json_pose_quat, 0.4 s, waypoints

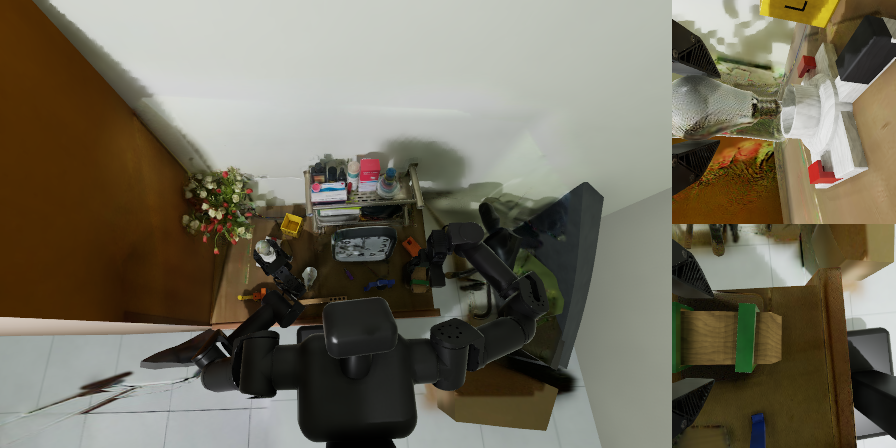R 289 -312 86, -18 3 -98, 10 100 1, 72. L 410 323 127, 73 59 -35, -65 76 -7, 56. Camera 72 40 1344, 33 -1 -94, -4 -100 0
{"right": {"position": [0.289, -0.312, 0.086], "rotation": [0.092, -0.048, -0.995, -0.009], "gripper": 0.072}, "left": {"position": [0.410, 0.323, 0.127], "rotation": [0.544, -0.301, 0.765, 0.171], "gripper": 0.056}}

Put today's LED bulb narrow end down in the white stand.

{"right": {"position": [0.288, -0.312, 0.086], "gripper": 0.073}, "left": {"position": [0.419, 0.324, 0.127], "rotation": [0.545, -0.286, 0.763, 0.200], "gripper": 0.015}}
